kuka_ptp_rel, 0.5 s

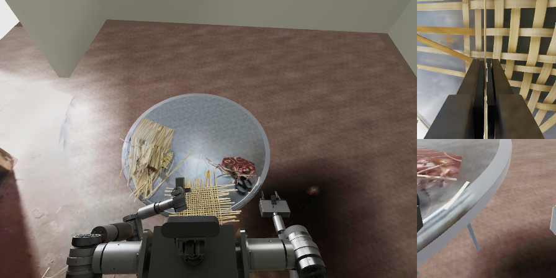R joints 61 -74 -76 -118 28 25 -6, 369 -427 65, 92 -1 -40, -3 -100 -2, 80. L joints -107 -97 164 -108 8 113 16, 407 100 37, 38 0 -92, -92 -5 -38, 1. Camera -93 -40 1353, 56 -2 -83, -2 -100 1

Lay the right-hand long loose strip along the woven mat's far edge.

L: PTP_REL {A1 2.48, A2 -1.21, A3 -2.09, A4 0.86, A5 3.07, A6 -0.89, A7 3.31}
L: GRIP(0.0)
